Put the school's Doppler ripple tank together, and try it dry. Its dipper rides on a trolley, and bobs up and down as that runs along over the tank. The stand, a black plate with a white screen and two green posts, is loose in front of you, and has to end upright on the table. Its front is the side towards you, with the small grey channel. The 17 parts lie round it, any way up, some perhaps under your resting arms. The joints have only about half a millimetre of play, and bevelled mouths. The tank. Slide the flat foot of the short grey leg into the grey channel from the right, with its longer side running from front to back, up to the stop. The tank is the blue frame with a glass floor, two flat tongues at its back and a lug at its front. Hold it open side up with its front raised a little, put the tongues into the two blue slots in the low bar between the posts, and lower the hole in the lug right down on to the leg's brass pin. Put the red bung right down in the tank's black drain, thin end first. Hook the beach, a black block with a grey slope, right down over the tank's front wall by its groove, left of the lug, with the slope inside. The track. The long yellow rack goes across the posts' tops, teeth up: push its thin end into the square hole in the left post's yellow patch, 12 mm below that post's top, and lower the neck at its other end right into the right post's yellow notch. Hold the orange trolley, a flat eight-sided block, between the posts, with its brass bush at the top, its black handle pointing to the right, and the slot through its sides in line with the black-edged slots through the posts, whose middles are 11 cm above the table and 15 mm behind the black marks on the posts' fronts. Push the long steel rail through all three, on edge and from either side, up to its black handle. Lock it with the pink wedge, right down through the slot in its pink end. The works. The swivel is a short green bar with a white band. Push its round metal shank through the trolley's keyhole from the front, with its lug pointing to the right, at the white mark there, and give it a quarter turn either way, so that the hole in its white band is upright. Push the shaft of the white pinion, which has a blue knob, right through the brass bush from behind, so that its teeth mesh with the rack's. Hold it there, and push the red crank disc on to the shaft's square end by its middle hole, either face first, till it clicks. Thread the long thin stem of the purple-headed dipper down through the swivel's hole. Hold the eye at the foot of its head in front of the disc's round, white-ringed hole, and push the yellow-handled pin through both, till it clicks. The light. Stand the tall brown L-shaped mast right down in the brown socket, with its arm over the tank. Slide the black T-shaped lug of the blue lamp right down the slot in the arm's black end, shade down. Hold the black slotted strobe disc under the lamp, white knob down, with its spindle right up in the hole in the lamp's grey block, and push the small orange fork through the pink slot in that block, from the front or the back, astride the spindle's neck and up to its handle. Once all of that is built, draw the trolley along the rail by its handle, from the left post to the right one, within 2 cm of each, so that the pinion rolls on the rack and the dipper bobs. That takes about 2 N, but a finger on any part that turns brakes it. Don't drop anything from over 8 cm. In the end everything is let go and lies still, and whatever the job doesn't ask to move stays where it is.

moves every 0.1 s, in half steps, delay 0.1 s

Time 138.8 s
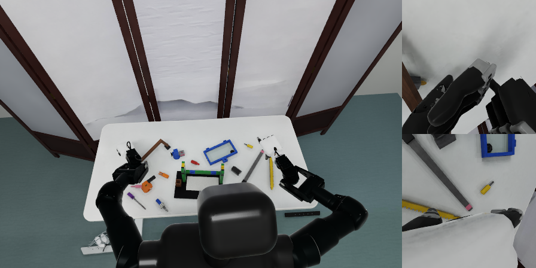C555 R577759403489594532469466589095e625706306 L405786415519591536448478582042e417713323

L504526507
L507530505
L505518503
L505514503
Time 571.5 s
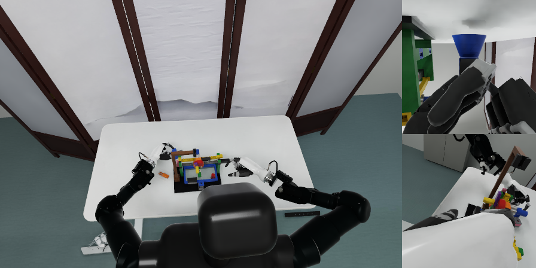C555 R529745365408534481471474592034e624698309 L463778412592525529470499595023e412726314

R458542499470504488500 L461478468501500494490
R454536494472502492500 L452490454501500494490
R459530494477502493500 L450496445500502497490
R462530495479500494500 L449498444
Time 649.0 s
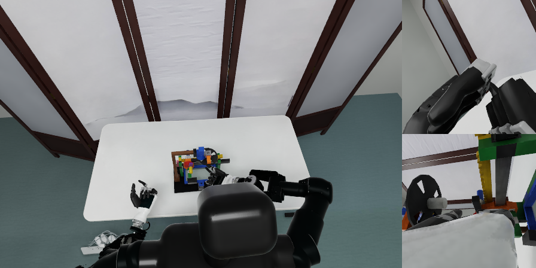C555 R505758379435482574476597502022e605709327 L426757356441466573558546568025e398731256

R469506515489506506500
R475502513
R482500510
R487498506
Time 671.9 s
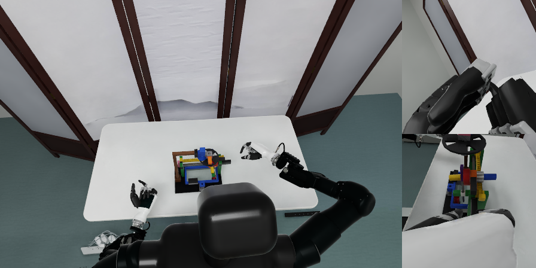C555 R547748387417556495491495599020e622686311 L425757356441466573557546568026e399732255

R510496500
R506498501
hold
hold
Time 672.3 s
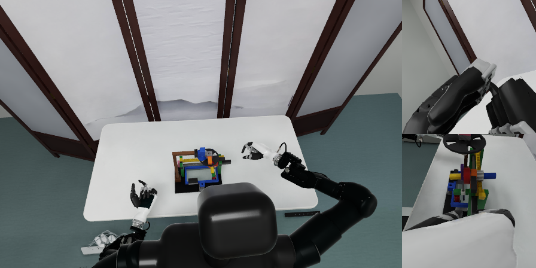C555 R549747387417556495491495599020e622685310 L425757356441466573557546568026e399732255

hold
hold
hold
hold
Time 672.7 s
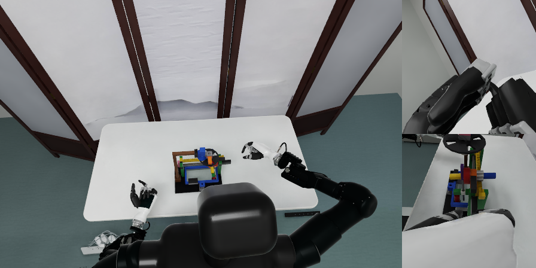C555 R549747387417556496491495600020e622685310 L425757356441466573557546568026e399732255

hold
hold
hold
hold
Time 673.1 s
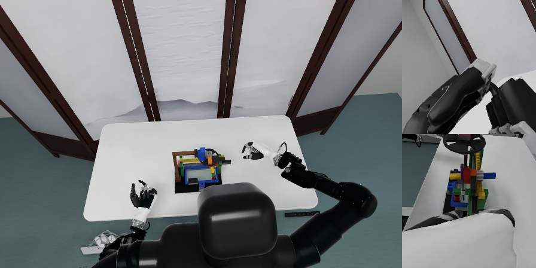C555 R549747387417556496491495600020e622685310 L425757356441466573557546568026e399732255

hold
hold
hold
hold
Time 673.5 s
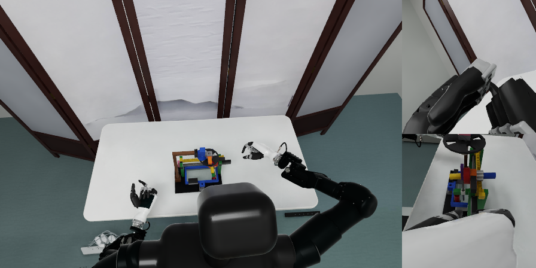C555 R549747387417556496491495600020e622685310 L425757356441466573557546568026e399732255

done
